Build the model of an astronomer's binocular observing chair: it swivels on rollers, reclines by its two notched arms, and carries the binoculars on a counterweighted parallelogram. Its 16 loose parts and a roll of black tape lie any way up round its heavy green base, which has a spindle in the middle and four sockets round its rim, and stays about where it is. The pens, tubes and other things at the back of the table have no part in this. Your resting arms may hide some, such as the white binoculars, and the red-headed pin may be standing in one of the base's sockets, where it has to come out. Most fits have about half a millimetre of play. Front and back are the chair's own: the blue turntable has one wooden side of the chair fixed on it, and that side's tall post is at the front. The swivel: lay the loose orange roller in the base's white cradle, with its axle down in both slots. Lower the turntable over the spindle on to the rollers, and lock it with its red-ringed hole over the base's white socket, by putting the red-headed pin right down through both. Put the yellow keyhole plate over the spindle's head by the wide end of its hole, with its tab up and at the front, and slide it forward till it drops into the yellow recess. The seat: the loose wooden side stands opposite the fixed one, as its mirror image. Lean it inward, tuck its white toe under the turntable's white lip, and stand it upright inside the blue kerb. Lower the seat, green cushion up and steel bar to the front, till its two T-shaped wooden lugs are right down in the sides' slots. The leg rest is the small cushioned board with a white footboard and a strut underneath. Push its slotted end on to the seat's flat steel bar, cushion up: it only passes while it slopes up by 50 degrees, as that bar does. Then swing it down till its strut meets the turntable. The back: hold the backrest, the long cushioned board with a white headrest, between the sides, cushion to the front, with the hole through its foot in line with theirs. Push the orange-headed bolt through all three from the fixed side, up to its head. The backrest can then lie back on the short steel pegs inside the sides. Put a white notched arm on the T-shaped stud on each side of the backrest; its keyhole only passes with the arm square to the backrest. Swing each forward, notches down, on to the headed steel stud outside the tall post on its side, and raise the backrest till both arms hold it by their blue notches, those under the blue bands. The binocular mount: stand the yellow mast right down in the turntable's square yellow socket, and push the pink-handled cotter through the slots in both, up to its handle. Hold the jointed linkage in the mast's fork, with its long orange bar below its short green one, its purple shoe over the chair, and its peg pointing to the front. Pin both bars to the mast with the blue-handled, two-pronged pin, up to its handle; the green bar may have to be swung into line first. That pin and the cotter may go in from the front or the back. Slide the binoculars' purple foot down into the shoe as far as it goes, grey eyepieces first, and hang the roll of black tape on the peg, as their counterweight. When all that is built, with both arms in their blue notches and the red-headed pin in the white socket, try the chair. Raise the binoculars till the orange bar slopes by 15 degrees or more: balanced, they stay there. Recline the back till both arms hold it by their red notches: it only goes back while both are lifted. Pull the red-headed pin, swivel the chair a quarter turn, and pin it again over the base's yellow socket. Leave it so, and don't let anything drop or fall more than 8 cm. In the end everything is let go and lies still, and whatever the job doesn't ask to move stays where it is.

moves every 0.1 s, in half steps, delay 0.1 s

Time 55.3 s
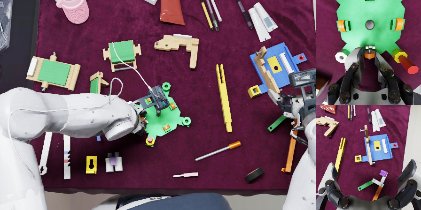C577 R592784335482555582597499523127e576783219 L489823315527595517548502412020e430698291

L502512498
L502510500
L500510498
L500510498
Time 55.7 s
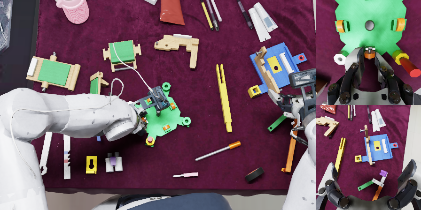C577 R592784335482555582597499523127e576783219 L489824315527595517548502412020e430699291

L500508498
L500506498
L500504498
L500504498
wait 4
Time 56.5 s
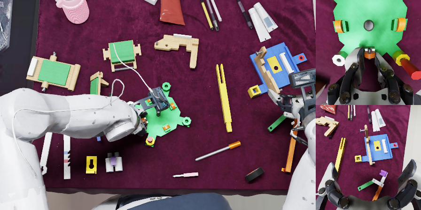C577 R592784335482555582597499523127e576783219 L489825315527595517548502412020e430700291

L500502500500500500514
L500502500500500500507
L500500500500500500505
L502498502
L502498502
